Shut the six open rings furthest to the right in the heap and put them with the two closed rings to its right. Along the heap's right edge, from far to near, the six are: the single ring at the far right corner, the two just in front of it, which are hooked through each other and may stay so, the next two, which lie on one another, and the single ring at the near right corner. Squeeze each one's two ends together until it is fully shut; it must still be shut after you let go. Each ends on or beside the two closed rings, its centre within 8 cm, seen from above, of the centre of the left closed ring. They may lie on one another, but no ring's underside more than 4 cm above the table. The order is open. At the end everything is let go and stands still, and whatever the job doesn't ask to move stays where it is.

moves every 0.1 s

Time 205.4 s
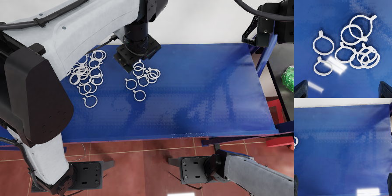C569 R565565311499590544600500501098 L496612322501600503574497567080

L499497496
L500497498
L501497499
L501497499
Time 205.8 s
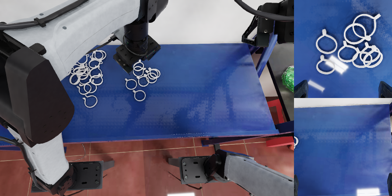C569 R565565311499590544600500501098 L496611321500600502574499568080

L501498500
hold
hold
hold
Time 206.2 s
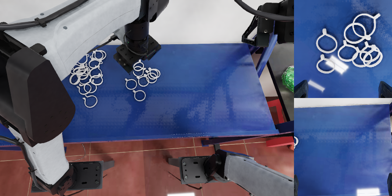C569 R565565311499590544600500501098 L496611321500600501574499568080

hold
hold
hold
hold
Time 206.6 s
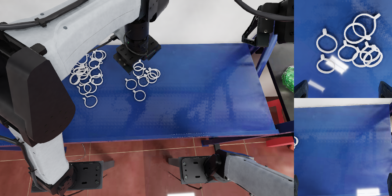C569 R565565311499590544600500501098 L496611321500600501574499568080

hold
hold
hold
hold
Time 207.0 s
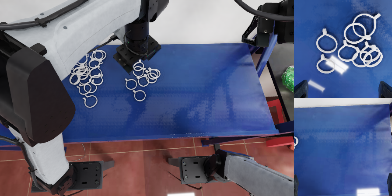C569 R565565311499590544600500501098 L496611321500600501574499568080

hold
hold
hold
hold
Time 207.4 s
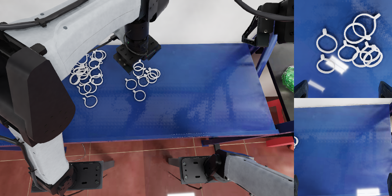C569 R565565311499590544600500501098 L496611321500600501574499568080

done
